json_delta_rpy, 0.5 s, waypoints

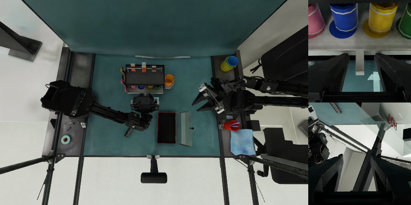R -52 -208 209, -42 69 -59, -63 -69 -36, 34. L 34 46 103, 86 0 -51, 0 -100 0, 32. Camera -154 5 783, 21 -1 -98, 1 -100 1

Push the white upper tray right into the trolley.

{"right": {"position": {"x": 0.1, "y": 0.3, "z": 0.8}, "rotation": {"roll": 0.0, "pitch": -0.2, "yaw": -0.1}, "grip": 0.51}, "left": {"position": {"x": 25.5, "y": 1.9, "z": 2.9}, "rotation": {"roll": -0.2, "pitch": -0.1, "yaw": 0.2}}}
